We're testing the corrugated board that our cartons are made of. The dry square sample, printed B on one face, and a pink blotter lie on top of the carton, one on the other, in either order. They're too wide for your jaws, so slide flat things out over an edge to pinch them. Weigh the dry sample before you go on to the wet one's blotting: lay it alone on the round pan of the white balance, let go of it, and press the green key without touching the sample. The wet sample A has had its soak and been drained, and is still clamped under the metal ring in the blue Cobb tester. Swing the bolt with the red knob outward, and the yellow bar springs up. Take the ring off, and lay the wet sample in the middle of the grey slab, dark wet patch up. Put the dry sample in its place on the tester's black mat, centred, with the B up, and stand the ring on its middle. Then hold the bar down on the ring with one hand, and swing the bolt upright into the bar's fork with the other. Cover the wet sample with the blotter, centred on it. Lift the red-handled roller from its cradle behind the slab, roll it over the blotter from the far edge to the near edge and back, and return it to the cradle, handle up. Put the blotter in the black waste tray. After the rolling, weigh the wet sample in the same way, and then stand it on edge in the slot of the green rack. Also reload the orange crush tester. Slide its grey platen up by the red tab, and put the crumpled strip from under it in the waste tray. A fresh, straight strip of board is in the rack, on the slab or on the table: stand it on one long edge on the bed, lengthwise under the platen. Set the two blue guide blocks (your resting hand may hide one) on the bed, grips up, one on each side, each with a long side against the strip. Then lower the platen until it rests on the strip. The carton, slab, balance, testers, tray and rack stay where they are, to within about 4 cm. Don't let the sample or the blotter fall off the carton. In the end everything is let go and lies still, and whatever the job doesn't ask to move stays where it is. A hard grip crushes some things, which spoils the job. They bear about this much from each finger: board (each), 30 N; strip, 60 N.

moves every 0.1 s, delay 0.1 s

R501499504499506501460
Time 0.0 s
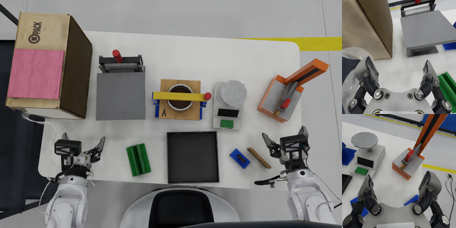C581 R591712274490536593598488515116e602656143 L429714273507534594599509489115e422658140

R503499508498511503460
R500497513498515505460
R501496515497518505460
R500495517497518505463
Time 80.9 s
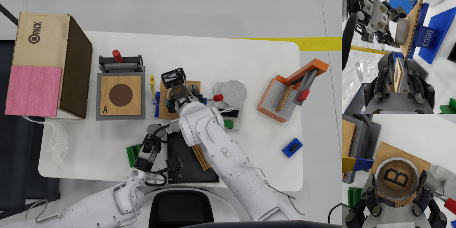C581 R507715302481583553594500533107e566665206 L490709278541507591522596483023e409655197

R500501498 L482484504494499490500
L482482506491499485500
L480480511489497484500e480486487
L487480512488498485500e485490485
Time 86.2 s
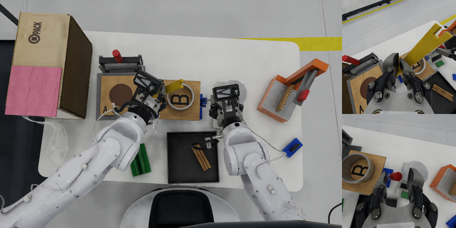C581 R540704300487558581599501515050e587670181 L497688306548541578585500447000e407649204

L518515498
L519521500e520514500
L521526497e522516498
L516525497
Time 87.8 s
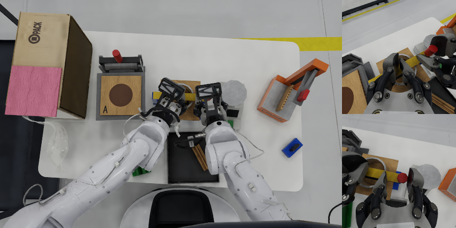C581 R527703301487557581599501515051e580671185 L510701306549540578585500447000e419657206

L492493492501500501500
L484481487502500502500
L487481491
L483483493509499504528
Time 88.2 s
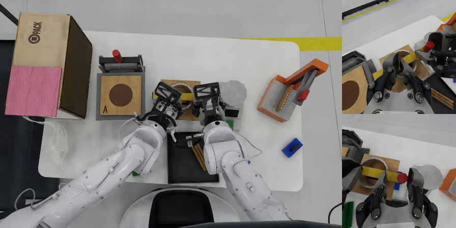C581 R526703301487558581599501515051e579671185 L506698302548541578585502447000e415656203

L474488490515499507528
L470494486517499509522
L471496487517499509505
L472497487517499509500
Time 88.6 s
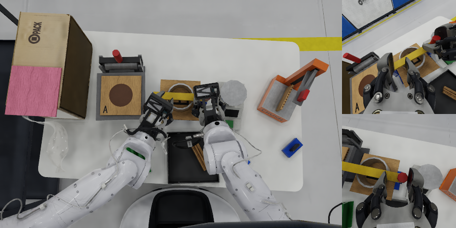C581 R526703301487558581599501515051e579671185 L496693298543529586584522451027e408653198

L471497487517499510500
L472497487516499510500
L472497487516499509500
L471497488517499509500e492499480
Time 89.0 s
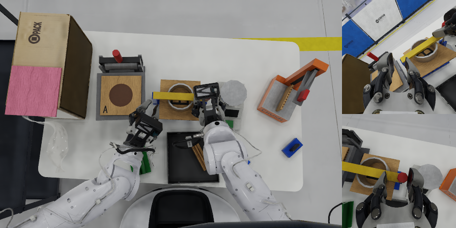C581 R526703301488558581599501515051e579671185 L485692293539513591580544460027e402651192

L470499488517499510500e494501478
L468498489517498509500
L468497490517498509500
R502491489 L469497489517498510500
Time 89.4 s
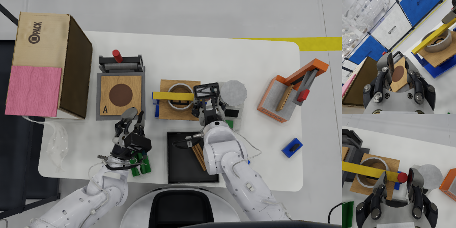C581 R526703301488558581599501515051e579671184 L474691287537496593573563474027e400651185

R504482478 L468497489517498511500e500503480
R510487473500497500500 L466497489516498511500e500504477
R517498472499494499500 L462497490516497511500
R515504482499496499500 L476497496510498507500
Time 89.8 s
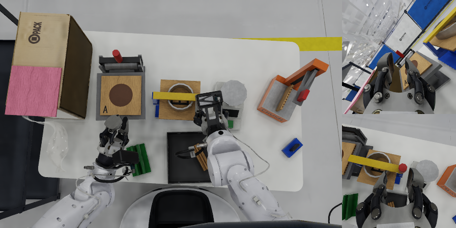C581 R528699292484558580598501518051e584670179 L461689282537480591563577492027e399651178

R517508484499496499481 L478499497507499507500
R520512480498492499481 L475494494509499508500e501502483
R525516477498492498488 L470497494510498509500e503503479
R526515478499493498500 L466497496508497509500
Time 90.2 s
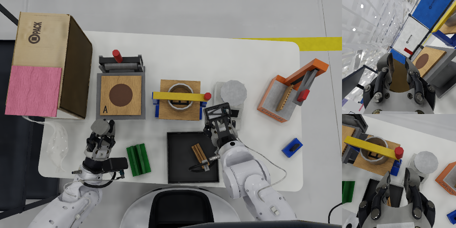C581 R533703284477561576596501528033e593668172 L452689279539473588554584502027e399651174

R524515476498492498500 L463495497508497511500
R526515476498491498500 L462494496507497512500e499498482
R525515477498491498500 L461495498505496511500
R525515477498492497500 L460495499502495510500
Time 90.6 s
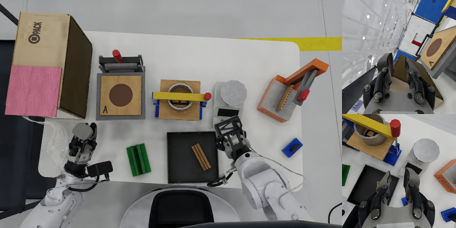C581 R541709274469563571592501540032e605662164 L438688277539471587540591512027e398650168

R524515477498492498500 L461494499502496511500
R517509485499495499500 L476495500501498507500e499497488
R518510486499495498500 L475495502499497507500e499496487
R519512482499493499500 L468494503497495508500
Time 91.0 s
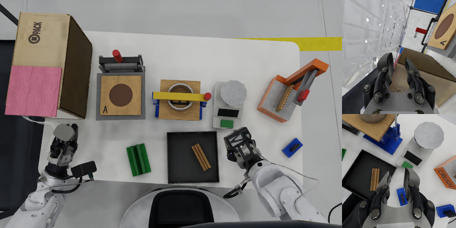C581 R548714266463566566587500549032e613656160 L426688276539476589528595513027e395646164

R524515477498492498500 L461492504497495510500
R518511485499495498500 L477494502498498507500e497493491
R517510485499495498500 L477495502497497507500e499495488
R518511483499493499500 L471494503497495507500
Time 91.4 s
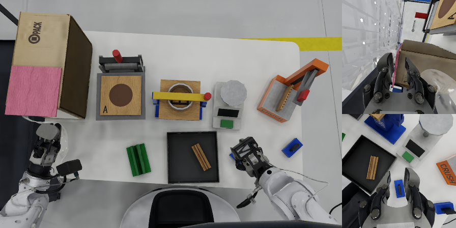C581 R554719259458568560582500557032e620649157 L414687277536486592516598509027e392641161

R521513481498493498500 L469492505497496508500
R518511485498495498500 L477494504497497507500
R514507489499496499500 L482495503497498506500e500497492
R512505492500496499500 L486496502498499504500e504502490
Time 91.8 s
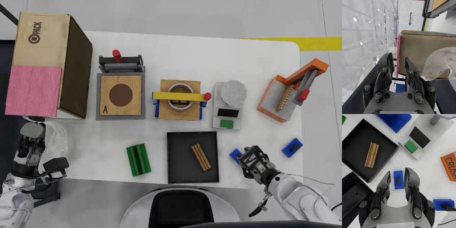C581 R560724252453570555577501564032e625644156 L403686277531495595506600503027e390637158

R510505494500497499500 L487494502500498503500
R508504495 L490495502499498503500
R507502497500498499500 L492496502
R507502497 L494496502500500502500e502502496
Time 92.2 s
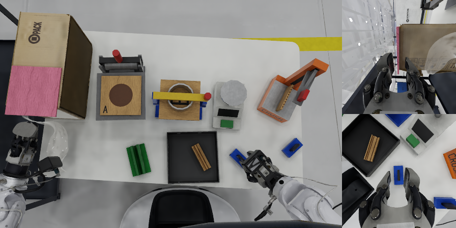C581 R563726248452571552574501567032e626641155 L398686278528499596502600501027e390636156

R507501498501498499500 L493497502499500503500e504504495
R507502497500498499500 L492496502
R506501499 L494495502500499502500
R505500501 L498497501
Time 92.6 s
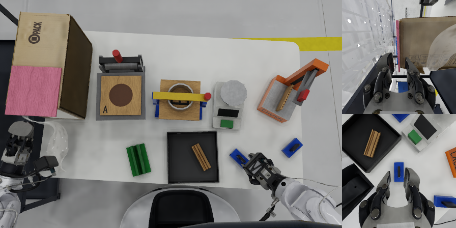C581 R564727246451571550572501569032e628640155 L395686278528501596499600499027e391637155

R503499502 L501497501
R502498503 L501496501
R502498503 L501496502
R502498503 L501497502
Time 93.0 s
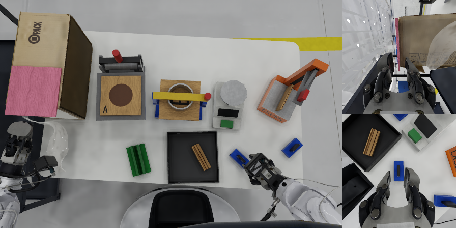C581 R565727246451572550572501569032e628640155 L394686278527502596499600498027e391636155

R501498502 L501498501
hold
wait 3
R499508502500499500500 L502499508
R498516503 L504499515
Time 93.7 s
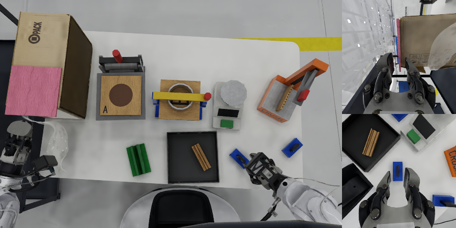C581 R565727247451571550572501569032e628640156 L395685279527502596498600499027e391637155

R497521503 L504499519
R496520503 L505501518
R496520503500499501500 L503501511500500499478
R496520503 L500501504500500499478
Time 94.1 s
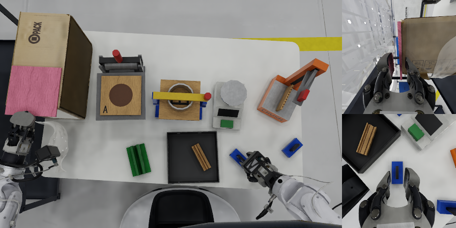C581 R564734248450571550572501570032e625644157 L397684285528501596498600499023e391639159

R498513502500500500467 L499502500500500499487
R498505501500500500467
R499501501500500500480
R499501500500500500492
